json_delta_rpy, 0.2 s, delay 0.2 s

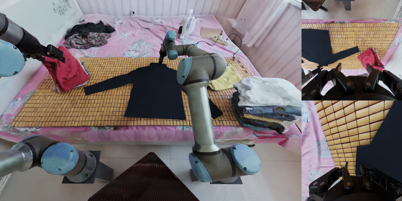R 885 -78 32, 30 20 -93, -95 19 -27, 44. L 367 442 415, 47 -1 -88, 1 100 0, 88. Camera -112 1 759, 59 1 -81, 0 -100 0

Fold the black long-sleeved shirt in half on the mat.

{"right": {"position": {"x": -0.3, "y": 0.8, "z": -0.6}}}
